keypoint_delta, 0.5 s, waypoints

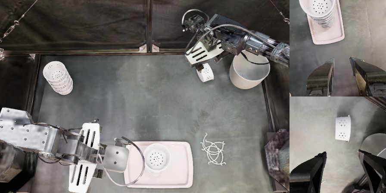R 200 823 470, 12 99 3, 89 -12 45, 56. L -107 718 125, 34 94 -5, -14 -1 -99, 28. Camera 955, -1 92 40, 100 1 0

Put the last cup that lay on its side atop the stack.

R502547524491500501503500498 L500500500500499495501499504
